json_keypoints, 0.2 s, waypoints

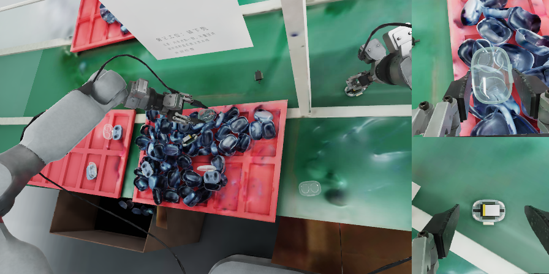R 700 -313 95, 40 23 -89, 50 -87 0, 70. L 584 129 125, 2 -62 -78, -100 4 -6, 43. Camera 304 -200 861, 25 38 -89, 11 -93 -36
{"right": {"points": [652.4, -340.0, 202.1, 677.6, -273.5, 95.4, 722.9, -351.7, 95.6]}, "left": {"points": [581.9, 203.7, 218.9, 553.0, 130.7, 122.9, 615.4, 128.1, 126.5]}}

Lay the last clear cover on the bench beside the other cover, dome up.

{"right": {"points": [652.5, -339.9, 202.1, 677.6, -273.4, 95.4, 722.9, -351.6, 95.6]}, "left": {"points": [579.5, 196.8, 221.5, 556.7, 123.9, 125.7, 606.6, 121.7, 128.5]}}
